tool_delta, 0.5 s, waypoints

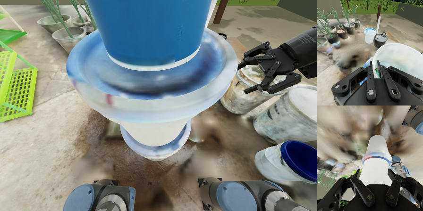R 257 233 259, -66 75 5, 5 11 -99, 87. L -92 -74 248, 26 64 72, 96 -9 -27, 15. Camera 767, 0 82 57, 100 0 0

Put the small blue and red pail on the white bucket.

R500500500500500500501 L496499503499498500527
